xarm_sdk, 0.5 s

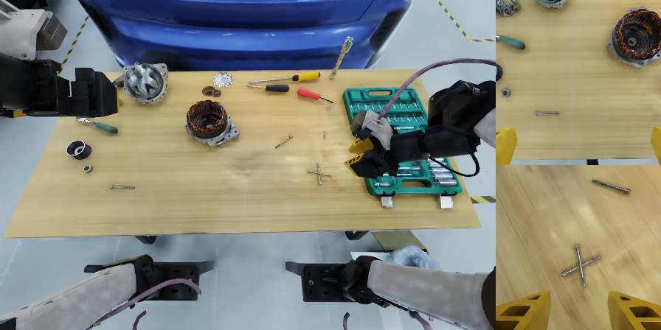R 272 -239 139, 22 55 -81, 88 -47 -8, 39. L 275 279 313, 45 1 -89, 2 -100 0, 94. Camera 59 5 557, 41 0 -91, 1 -100 0
right.set_servo_cartesian([271.9, -239.5, 139.1, -174.1, -35.8, 58.7])
right.set_gripper_position(350)
left.set_servo_cartesian([274.7, 278.7, 312.9, 179.9, -26.7, 1.3])
left.set_gripper_position(850)

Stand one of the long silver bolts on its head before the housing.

right.set_servo_cartesian([274.6, -227.3, 87.0, -179.0, -41.5, 81.6])
right.set_gripper_position(303)
